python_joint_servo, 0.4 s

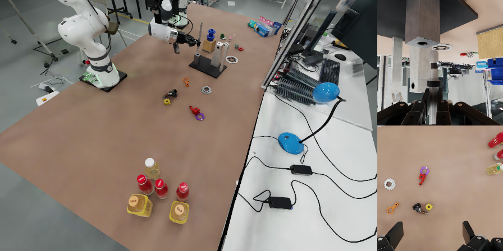R joints -2 -9 -3 -93 0 90 2, 517 -570 532, 7 -2 -100, -11 -99 1, 90. L joints -89 59 24 -71 46 92 55, 423 -9 174, 74 60 -29, -63 78 1, 14. Camera 834 -1081 767, -20 53 -83, 89 44 6
right.servo_j([-0.034, -0.154, -0.047, -1.627, -0.008, 1.568, 0.037])
right.gripper.move(0.090)
left.servo_j([-1.560, 1.028, 0.412, -1.246, 0.805, 1.605, 0.953])
left.gripper.move(0.014)

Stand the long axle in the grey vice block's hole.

left.servo_j([-1.551, 1.084, 0.423, -1.176, 0.822, 1.595, 0.970])
left.gripper.move(0.000)
